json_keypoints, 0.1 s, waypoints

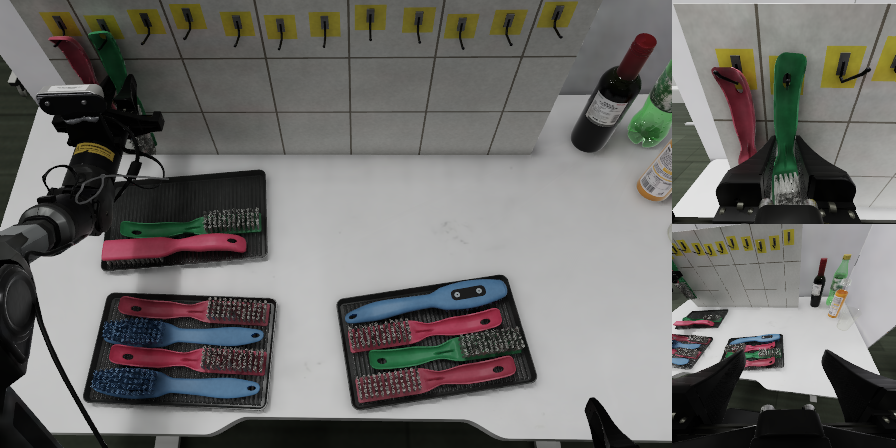R 102 -283 259, 86 16 -48, 13 -99 -10, 99. L 535 342 224, 99 1 -11, 1 -100 0, 23. Camera -6 -2 853, 46 4 -89, 3 -100 -3
{"right": {"points": [-1.6, -302.8, 315.7, 94.4, -224.6, 264.5, 109.9, -342.4, 252.6]}, "left": {"points": [415.7, 340.7, 237.6, 535.2, 320.7, 224.5, 534.7, 363.8, 224.4]}}

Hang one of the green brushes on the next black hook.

{"right": {"points": [-1.5, -302.9, 315.7, 94.5, -224.6, 264.6, 110.0, -342.4, 252.7]}, "left": {"points": [417.2, 341.1, 233.2, 536.3, 331.9, 218.2, 536.2, 351.9, 218.2]}}
